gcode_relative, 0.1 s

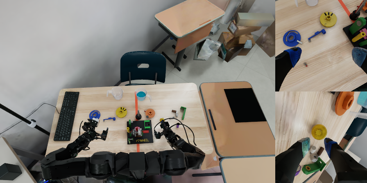R 311 -193 48, 72 14 -68, 60 36 71, 26. L 265 233 200, 67 -32 -67, -43 -90 0, 91. Camera -87 -10 1242, 50 0 -87, -3 -100 -2

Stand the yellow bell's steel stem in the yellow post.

T1 G91 G1 X0.6 Y-0.5 Z-0.9 A0.0 B0.0 C0.0 S26.6
T2 G91 G1 X0.0 Y0.0 Z0.0 A0.0 B0.0 C0.0 S91.6
